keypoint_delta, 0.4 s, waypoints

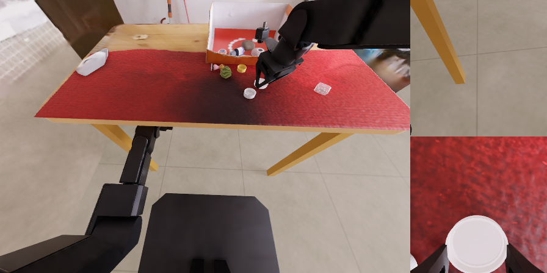R 185 270 356, -10 97 20, 88 0 47, 40. L -220 496 407, -3 50 87, 99 15 -5, 99. Base. Camera 286, 0 86 50, 100 0 0

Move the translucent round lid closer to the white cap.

R500501498509500505489500495
